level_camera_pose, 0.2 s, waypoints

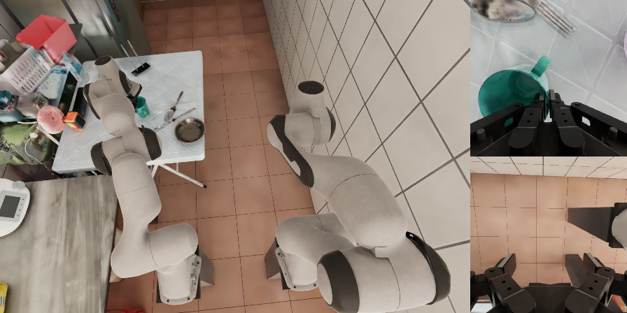R 203 857 487, 2 100 -5, 12 -5 -99, 85. L -547 1049 858, 3 100 3, -25 4 -97, 5. Camera 1164, -2 88 48, 100 2 0
R551714372502600495512495401085 L363762465503600503475504403005

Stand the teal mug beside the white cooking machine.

L363747464503600502475503403000
